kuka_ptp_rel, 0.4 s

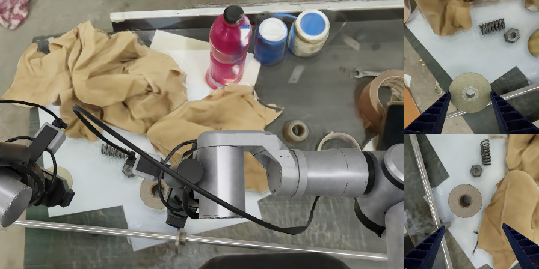R joints -69 -25 61 -108 -57 86 -69, 298 75 120, 12 32 -94, 94 -35 0, 96. L joints -8 61 -3 -122 60 89 86, 314 318 102, 21 -11 -97, -48 -88 0, 65. Camera 139 34 1096, 26 -1 -97, -3 -100 0

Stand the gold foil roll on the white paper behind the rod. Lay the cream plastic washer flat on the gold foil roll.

R: PTP_REL {A1 6.63, A2 -13.81, A3 -3.82, A4 -12.70, A5 -1.40, A6 -3.95, A7 -3.19}
R: GRIP(97.0)
L: PTP_REL {A1 -5.78, A2 -3.06, A3 -6.82, A4 -4.00, A5 -2.82, A6 3.66, A7 -3.52}
L: GRIP(23.7)
